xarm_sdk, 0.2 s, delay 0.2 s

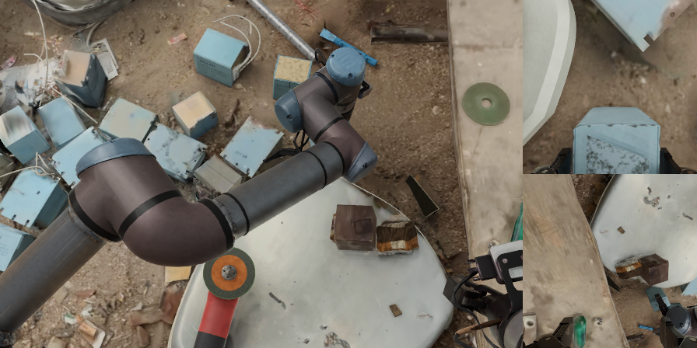R 376 -361 414, 47 4 -88, -1 100 4, 87. L 769 -83 -44, 1 -1 -100, 87 49 0, 87. Camera 153 -95 1208, 35 11 -93, 29 -96 0
right.set_servo_cartesian([376.2, -361.2, 414.5, 177.6, 27.9, 179.5])
right.set_gripper_position(844)
left.set_servo_cartesian([769.0, -82.6, -43.8, -180.0, 1.0, 119.4])
left.set_gripper_position(843)

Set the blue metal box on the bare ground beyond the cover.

right.set_gripper_position(850)
left.set_servo_cartesian([768.7, -81.7, 54.9, -179.9, 0.8, 119.5])
left.set_gripper_position(850)
